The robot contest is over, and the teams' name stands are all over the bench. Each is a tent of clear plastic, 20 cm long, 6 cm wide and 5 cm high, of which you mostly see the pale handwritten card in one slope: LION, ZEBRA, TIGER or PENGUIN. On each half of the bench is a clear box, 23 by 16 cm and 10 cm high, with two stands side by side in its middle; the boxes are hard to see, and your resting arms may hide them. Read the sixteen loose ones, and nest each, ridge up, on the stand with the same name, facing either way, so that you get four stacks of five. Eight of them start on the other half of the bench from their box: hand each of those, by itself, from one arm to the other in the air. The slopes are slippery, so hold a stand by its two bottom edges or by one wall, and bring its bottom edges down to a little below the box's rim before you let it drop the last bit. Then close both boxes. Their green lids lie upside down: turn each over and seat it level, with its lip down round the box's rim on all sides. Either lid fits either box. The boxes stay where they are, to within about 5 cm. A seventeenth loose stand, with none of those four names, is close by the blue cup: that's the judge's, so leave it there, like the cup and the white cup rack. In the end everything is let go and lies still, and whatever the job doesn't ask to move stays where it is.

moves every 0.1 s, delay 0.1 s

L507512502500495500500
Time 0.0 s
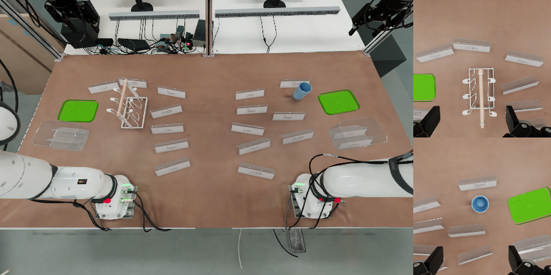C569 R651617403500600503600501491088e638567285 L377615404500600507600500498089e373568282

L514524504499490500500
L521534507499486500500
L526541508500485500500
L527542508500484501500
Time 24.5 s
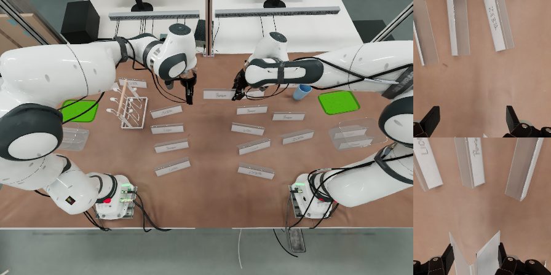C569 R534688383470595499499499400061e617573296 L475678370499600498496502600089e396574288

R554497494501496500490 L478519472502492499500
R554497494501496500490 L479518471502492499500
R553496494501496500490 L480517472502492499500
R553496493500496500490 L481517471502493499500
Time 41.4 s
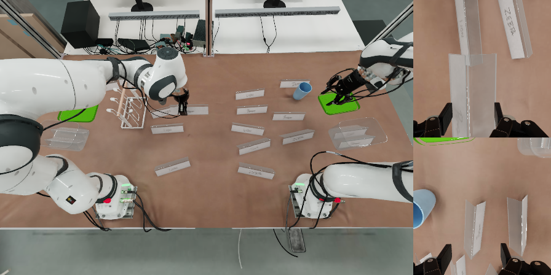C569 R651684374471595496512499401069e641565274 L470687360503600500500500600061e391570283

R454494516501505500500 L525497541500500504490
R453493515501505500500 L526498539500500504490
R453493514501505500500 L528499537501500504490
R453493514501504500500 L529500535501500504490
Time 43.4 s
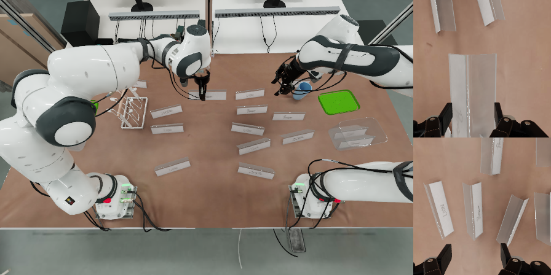C569 R581673381471596499507501400069e632565274 L492684379503600498501502600061e407584300

R445500513498504501500 L502504501
R445500512498504501500 L501502501
R445500511499504501500
R445500510499504501500 L498499502
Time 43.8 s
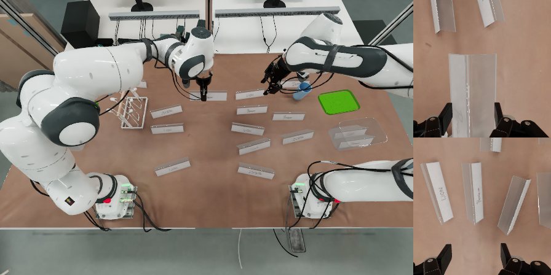C569 R566671381471596499505501400069e629566277 L493685379500600500499500600061e408585300

R446500510499503501500 L497498501
R446500510499503500500 L498499500
R446500510499503500500
R447501510499503499500
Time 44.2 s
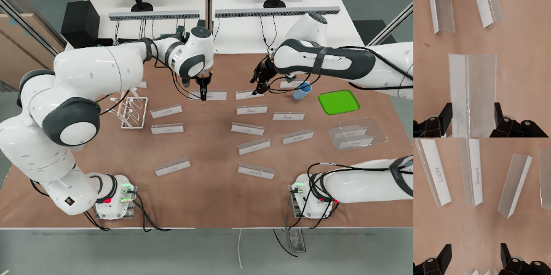C569 R552669379469595500504501400069e627566280 L493685380500600500499500600061e408585300

R447501510499503499500
R446502511499503499500
R449502511499503499500
R460504512499503499500
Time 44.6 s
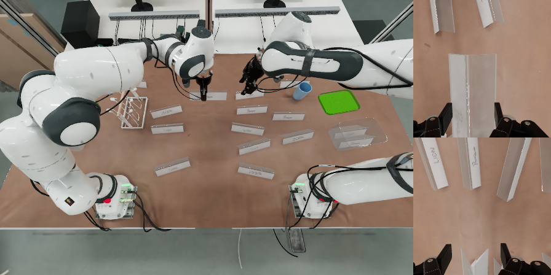C569 R538667378469595500503501400069e624568283 L493685380499600500499500600061e409585300

R465504513499503499500
R469505513500503499500
R471504512
R473504511
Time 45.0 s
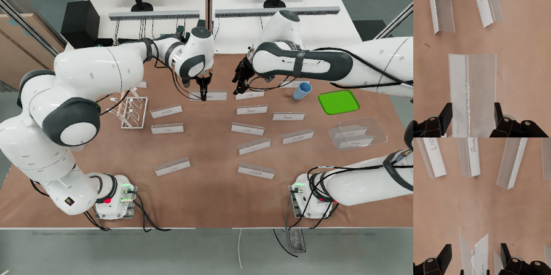C569 R529666378469595500502500400069e621569287 L493685380499600500499500600061e409585300

R475505511
R478505511
R480506511
R481506511
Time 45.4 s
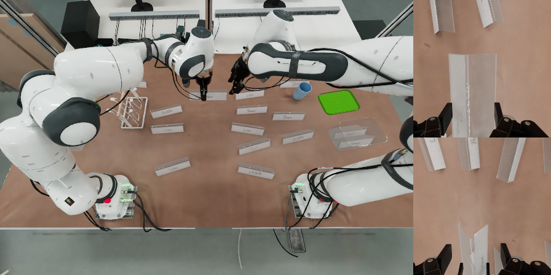C569 R524666377469595500502501400069e619570288 L493685380499600500499500600061e409585300

R481506511
R482506511
R484507511
R487507511
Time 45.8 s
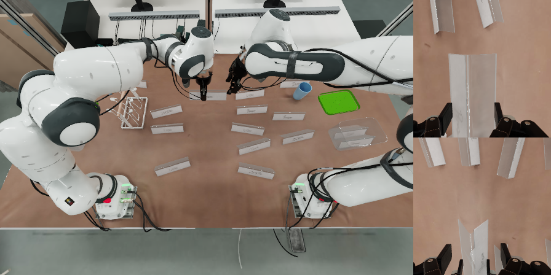C569 R522665377469595500502501400069e619570289 L493685380499600500499500600061e408585300

R490507511499503499500
R491507510499503499500
R491507510
R492507509
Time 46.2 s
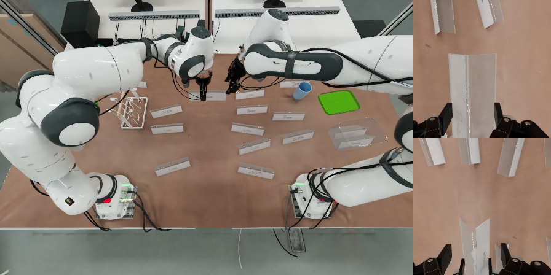C569 R521666378469595500501501400069e618571290 L492685380499600500499500600061e408584300

R493505507
R496503504
hold
R502498499
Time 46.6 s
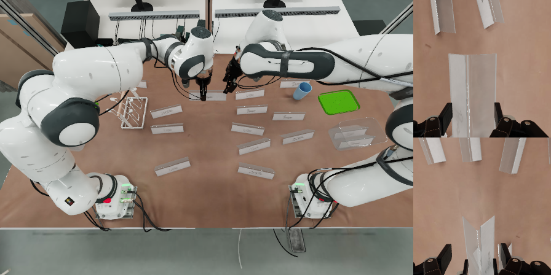C569 R518668380470595500500500400069e616572293 L492685380499600500499500600061e408584300

R503497498
R503498498
R503498498
R504498498
R504498498
R503498498
R503498497
R503498497
R503499497
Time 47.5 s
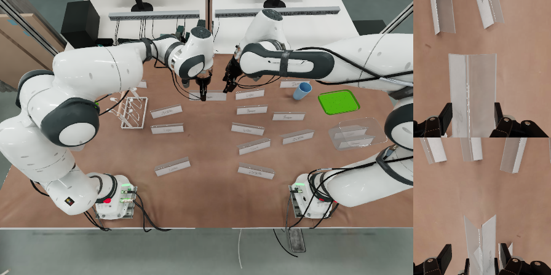C569 R518667381469595500499500400069e616572294 L492685380499600500499500600061e408584300

R503501497
R503502497
R503502497
R502501498
